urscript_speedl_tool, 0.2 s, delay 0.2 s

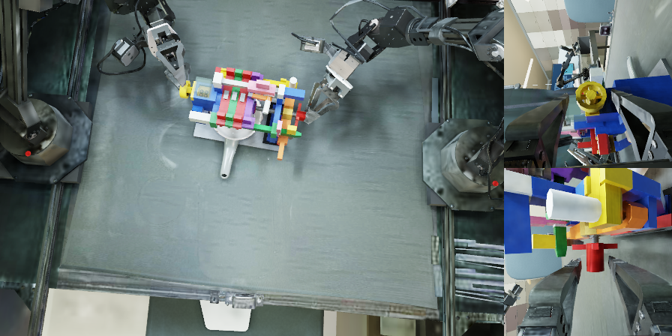R 121 939 334, -63 46 -62, 10 84 53, 32. L -137 903 383, 34 2 -94, 2 100 3, 50. Camera 1031, 0 97 23, 100 0 0

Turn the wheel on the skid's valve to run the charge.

speedl(in_tool([0.000, 0.000, 0.000, 0.00, 0.00, 0.00]), a=5) # right
rq_move(126) # right
speedl(in_tool([0.000, 0.000, 0.000, 0.00, 0.00, 0.00]), a=5) # left
rq_move(255) # left
